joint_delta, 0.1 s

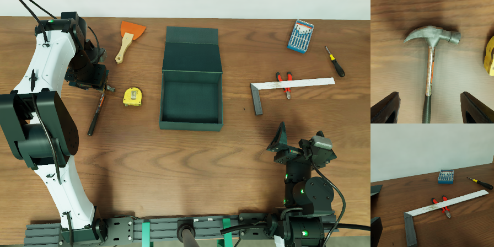R joints -2 1 2 -5 11 7, 237 -296 184, 97 -22 -12, -24 -97 -10, 99. L joints 2 127 109 -74 2 15, 421 275 83, -5 -1 -100, -19 -98 2, 54. Camera 63 29 785, 32 -4 -95, -3 -100 4

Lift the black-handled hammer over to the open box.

L496537561472489512500
